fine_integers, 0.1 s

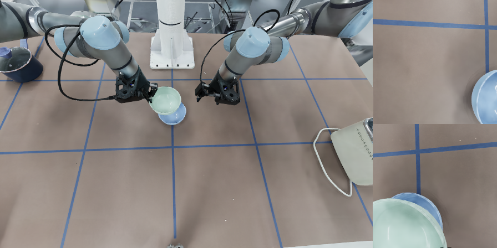R 437 -99 152, 0 24 -97, -1 -97 -24, 3. L 443 146 135, -1 -25 -97, -2 -97 25, 88. Camera 808 5 708, -42 7 -91, 6 100 5
43705,-9897,15220,-28992,189,14,262,44266,14642,13550,28876,-303,-83,8760

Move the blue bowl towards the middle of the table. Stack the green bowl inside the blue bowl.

42697,-9209,15554,-28959,185,24,1,44281,14663,13550,28889,-292,-74,8718
